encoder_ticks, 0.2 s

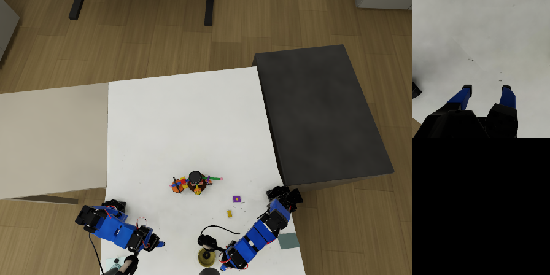R joints -24 29 -24 84 24, -152 -100 61, -1 3 -100, 85 -53 -3, 61. L joints 21 -15 18 85 -4, -85 148 93, -2 -3 -100, -57 -82 4, 45. Camera -25 -43 894, 33 -1 -94, -8 -100 -1
1776,2380,1771,3009,2327,61,2286,1878,2248,3015,1998,45

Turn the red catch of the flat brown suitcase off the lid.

1784,2409,1724,3038,2226,62,2286,1878,2248,3015,1998,46
